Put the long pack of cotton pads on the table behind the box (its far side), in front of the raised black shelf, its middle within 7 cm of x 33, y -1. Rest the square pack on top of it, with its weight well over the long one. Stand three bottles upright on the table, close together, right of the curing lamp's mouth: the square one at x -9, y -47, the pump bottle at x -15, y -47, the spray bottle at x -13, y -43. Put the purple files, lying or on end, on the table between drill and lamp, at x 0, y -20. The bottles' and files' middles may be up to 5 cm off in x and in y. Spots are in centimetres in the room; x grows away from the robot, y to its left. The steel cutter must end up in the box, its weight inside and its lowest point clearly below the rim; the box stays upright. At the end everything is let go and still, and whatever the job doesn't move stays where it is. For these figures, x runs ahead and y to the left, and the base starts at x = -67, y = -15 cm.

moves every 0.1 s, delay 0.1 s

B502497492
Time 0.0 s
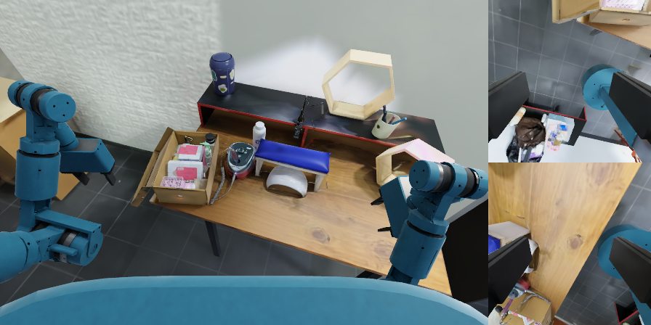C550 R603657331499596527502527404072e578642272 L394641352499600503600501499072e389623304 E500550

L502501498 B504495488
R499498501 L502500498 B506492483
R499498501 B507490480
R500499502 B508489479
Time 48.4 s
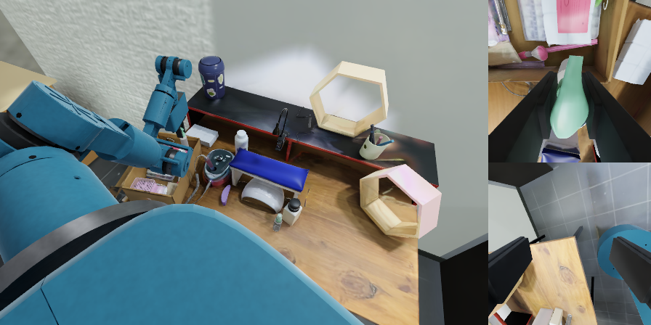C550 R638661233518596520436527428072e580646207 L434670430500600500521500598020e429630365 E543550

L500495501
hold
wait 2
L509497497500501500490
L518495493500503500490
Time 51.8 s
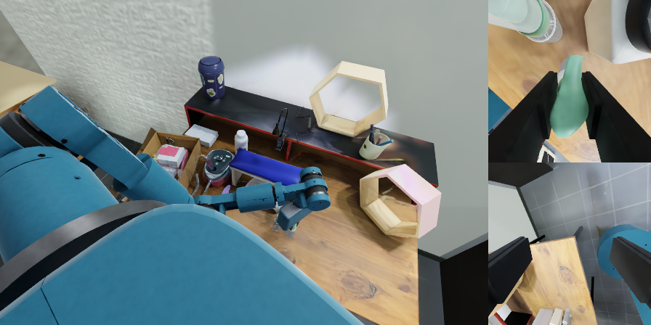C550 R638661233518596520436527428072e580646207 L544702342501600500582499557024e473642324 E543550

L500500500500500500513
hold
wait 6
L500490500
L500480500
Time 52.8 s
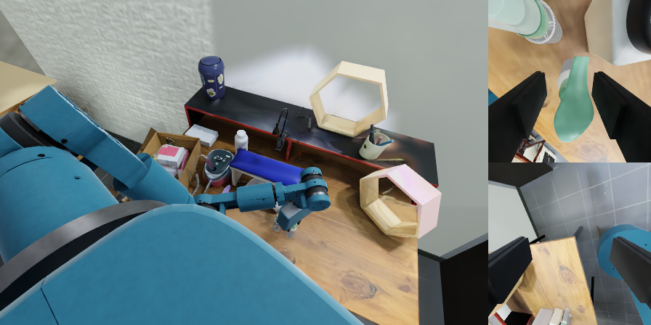C550 R638661233518596520436527428072e580646207 L544702342500600500582500557041e473641325 E543550

L501462499
L501446500e510487519
L487448510500503499500e498490530
L470456522501506499500
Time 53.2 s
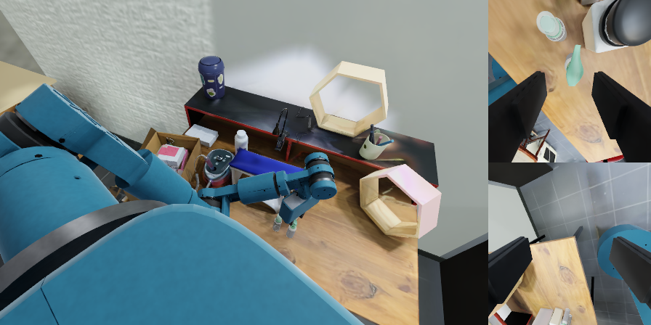C550 R638661232518596520436527428072e580646207 L543685342500600500583500556041e475639329 E543550

L457473529500508500500
L450486533500509500500
L447490535500509500500
L447490535500509500500
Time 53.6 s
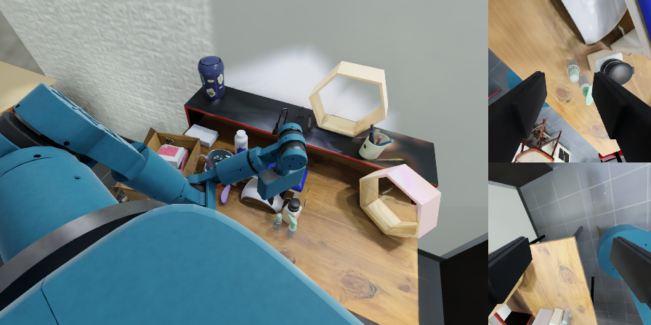C550 R638661233518596520436527428072e580646207 L522673356500600500590500543041e462639343 E543550

L447490535500509500500
L447490535501509500500
L447492536501509499500
L447493536500510499500
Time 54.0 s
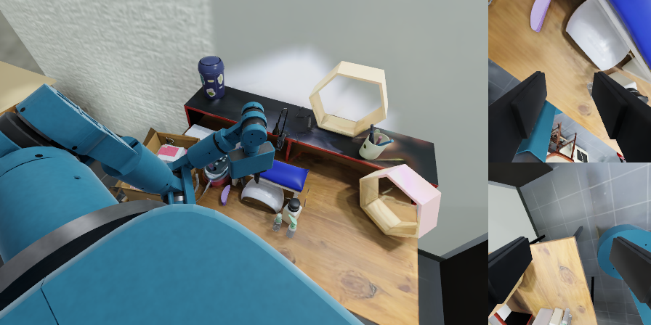C550 R638661233518596520436527428072e580646207 L503670369501600500595499531041e446639352 E543550

L446494537501510498500e452495513
L447496538501509498500e467504495
L448498536500509498500e464500499
L448497537500509497500
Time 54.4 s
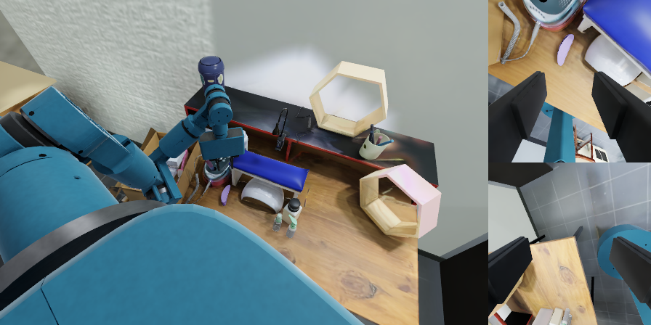C550 R638661233518596520436527428072e580646207 L478667387504600500599496513041e425638356 E543550

L447497537501509497500
L446497537501509498500
L446501537500509498531e459486503
L447504538500508497531e464487500
